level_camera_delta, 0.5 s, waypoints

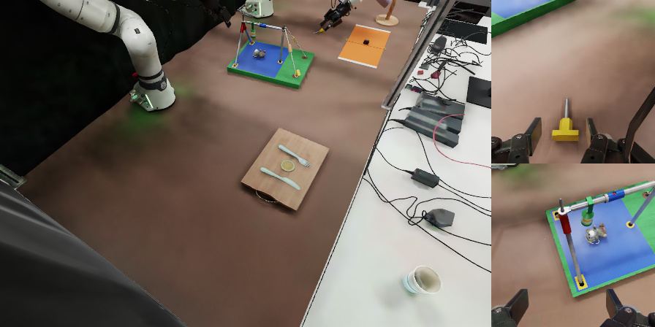R -122 577 1199, 32 88 35, 73 1 -68, 87. L 474 810 1593, -73 65 -21, -28 0 96, 54. Camera 845, -2 83 56, 100 2 0

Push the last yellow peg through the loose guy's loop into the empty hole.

R500500500500500500501 L496513499500499500499
